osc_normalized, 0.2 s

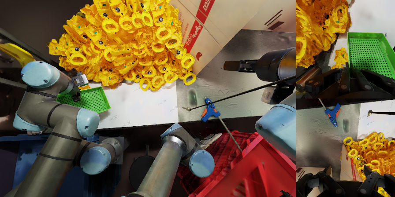R 373 -304 430, 47 1 -88, -1 100 1, 88. L 330 375 212, 10 24 -97, -90 -40 -20, 4. Camera 173 -6 810, 20 2 -98, 2 -100 -2

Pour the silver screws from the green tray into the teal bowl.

[0.000, 0.000, 0.000, 0.000, 0.000, 0.000, -1.00, -0.032, -0.193, -0.202, -0.326, -0.028, -0.081, 1.00]
